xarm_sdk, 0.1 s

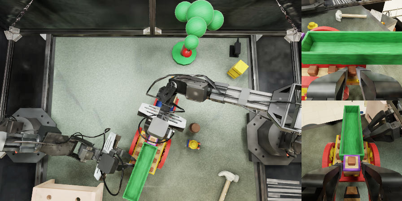R -6 -10 133, -71 28 -64, 35 94 1, 31. L -89 64 102, -30 -82 -49, -94 34 0, 11. Camera 14 -3 861, 15 1 -99, 1 -100 0
right.set_servo_cartesian([-5.7, -9.7, 133.4, 179.1, -49.9, 160.1])
right.set_gripper_position(455)
left.set_servo_cartesian([-88.6, 63.7, 102.4, -179.6, -60.4, -110.4])
left.set_gripper_position(166)

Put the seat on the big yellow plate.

right.set_servo_cartesian([-5.7, -9.7, 130.3, 179.0, -49.9, 160.3])
right.set_gripper_position(0)
left.set_servo_cartesian([-88.5, 63.8, 102.4, -179.5, -60.3, -110.6])
left.set_gripper_position(0)
